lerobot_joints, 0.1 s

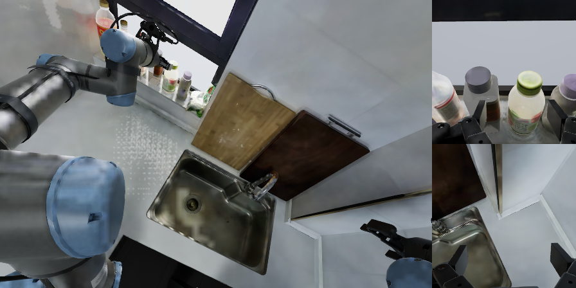R joints -109 -63 -100 -80 84 12, 315 -558 316, 38 -25 -89, -55 -84 0, 88. L joints -74 -109 -93 -14 70 13, 792 274 205, 82 -12 -55, -14 -99 0, 66. Camera 141 74 695, 58 -19 -79, 20 -91 37
{"right_j1.pos": -109.1, "right_j2.pos": -62.9, "right_j3.pos": -100.1, "right_j4.pos": -80.5, "right_j5.pos": 83.7, "right_j6.pos": 12.0, "right_grip.pos": 100, "left_j1.pos": -73.7, "left_j2.pos": -108.6, "left_j3.pos": -93.1, "left_j4.pos": -14.2, "left_j5.pos": 70.1, "left_j6.pos": 13.0, "left_grip.pos": 75}

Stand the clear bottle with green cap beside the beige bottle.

{"right_j1.pos": -109.1, "right_j2.pos": -62.9, "right_j3.pos": -100.1, "right_j4.pos": -80.5, "right_j5.pos": 83.7, "right_j6.pos": 12.0, "right_grip.pos": 100, "left_j1.pos": -68.1, "left_j2.pos": -100.2, "left_j3.pos": -100.3, "left_j4.pos": -13.8, "left_j5.pos": 65.9, "left_j6.pos": 15.0, "left_grip.pos": 88}
